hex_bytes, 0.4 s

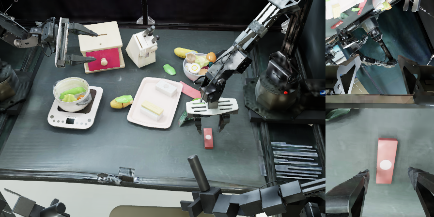R 140 940 756, 1 100 0, 100 -1 8, 50. L -221 762 952, 99 15 1, 7 -51 86, 69. Camera 980, -1 74 67, 100 1 0

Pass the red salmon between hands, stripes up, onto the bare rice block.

7FD8028058157F337B463800800800800800800000
